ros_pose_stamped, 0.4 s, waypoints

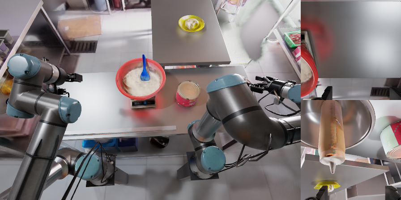R 402 -591 273, 72 47 -52, -49 86 10, 88. L 369 365 413, 46 1 -89, 0 100 2, 88. Camera -113 -4 1056, 48 -1 -88, -5 -100 -2
right_pose: {position: {x: 0.4025, y: -0.5912, z: 0.2728}, orientation: {x: -0.198, y: 0.849, z: 0.168, w: 0.461}}
right_gripper: {position: 0.0876}
left_pose: {position: {x: 0.3691, y: 0.3653, z: 0.4126}, orientation: {x: 0.003, y: 0.971, z: 0.008, w: 0.238}}
left_gripper: {position: 0.0876}

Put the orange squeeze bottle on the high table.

right_pose: {position: {x: 0.3832, y: -0.6496, z: 0.2501}, orientation: {x: -0.191, y: 0.811, z: 0.129, w: 0.538}}
